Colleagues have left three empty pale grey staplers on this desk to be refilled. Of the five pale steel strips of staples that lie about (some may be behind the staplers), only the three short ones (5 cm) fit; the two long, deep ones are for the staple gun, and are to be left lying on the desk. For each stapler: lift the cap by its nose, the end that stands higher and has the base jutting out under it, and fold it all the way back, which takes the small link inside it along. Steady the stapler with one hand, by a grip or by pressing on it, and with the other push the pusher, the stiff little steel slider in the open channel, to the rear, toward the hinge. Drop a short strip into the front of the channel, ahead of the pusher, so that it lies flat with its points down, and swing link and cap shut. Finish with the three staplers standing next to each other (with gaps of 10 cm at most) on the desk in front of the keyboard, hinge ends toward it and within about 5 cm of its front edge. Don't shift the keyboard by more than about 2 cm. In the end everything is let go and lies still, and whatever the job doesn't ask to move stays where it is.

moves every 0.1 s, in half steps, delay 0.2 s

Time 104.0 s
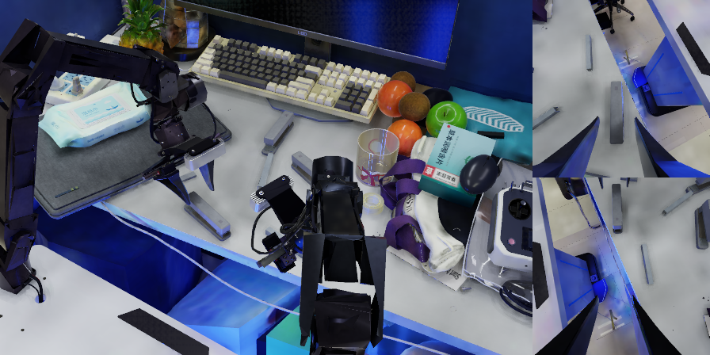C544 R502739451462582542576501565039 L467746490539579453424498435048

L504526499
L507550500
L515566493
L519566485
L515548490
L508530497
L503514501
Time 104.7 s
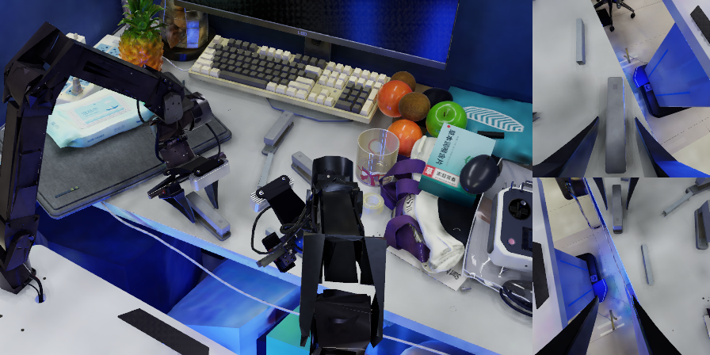C544 R502739451462582542576501565039 L469759488539579453424498435048

L502508499
L502506499500498500469
L501504497500498500469
L501502497498500501482
L499502498498500501491
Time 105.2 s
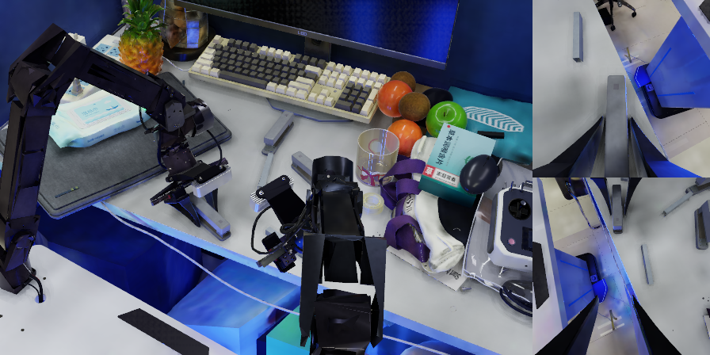C544 R502739451462582542576501565039 L470761488540579454425499434027

L499502498498500501491
L501502497500500500491
L499478498
L500454500
L502434499
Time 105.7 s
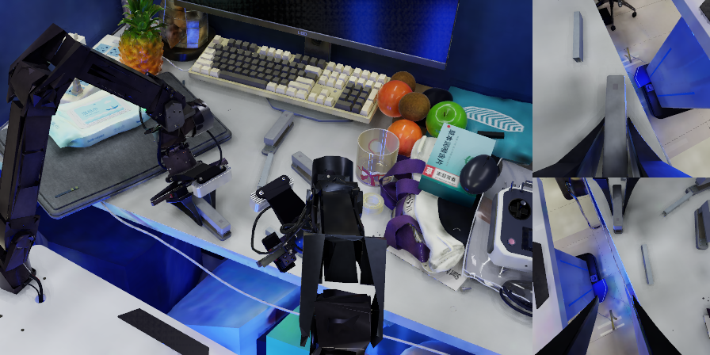C544 R502739451462582542576501565039 L469760488539579454425498434027

L506426498
L502454496
L501478494
L502490496
L503492498
